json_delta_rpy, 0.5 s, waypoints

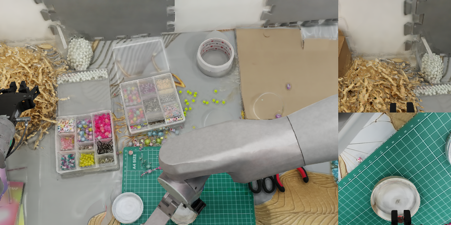R 261 26 44, 0 -1 -100, 71 71 0, 8. L 506 353 162, 87 -1 -50, -1 -100 -1, 13. Camera 114 73 859, 40 -4 -92, -10 -100 0

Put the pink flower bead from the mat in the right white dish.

{"right": {"position": {"x": -21.1, "y": 10.1, "z": -12.0}, "rotation": {"roll": 0.0, "pitch": 0.4, "yaw": 5.3}, "grip": 0.03}, "left": {"position": {"x": 0.2, "y": 0.6, "z": -0.5}, "rotation": {"roll": 0.1, "pitch": 0.0, "yaw": 0.0}, "grip": 0.20}}
